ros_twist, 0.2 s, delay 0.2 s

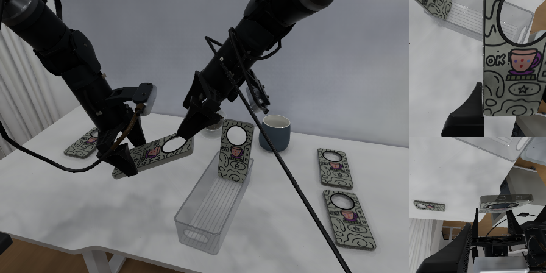R 277 51 268, -13 57 -81, -98 -22 0, 98. L 248 153 184, 8 -37 -93, -97 -24 1, 80. Camera -158 -91 516, 82 21 -54, 25 -97 0

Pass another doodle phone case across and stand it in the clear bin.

right_twist: {linear: {x: -0.012, y: 0.034, z: -0.049}, angular: {x: 0.00, y: 0.00, z: 0.00}}
right_gripper: {position: 0.098}
left_twist: {linear: {x: 0.000, y: 0.000, z: 0.000}, angular: {x: 0.00, y: 0.00, z: 0.00}}
left_gripper: {position: 0.069}
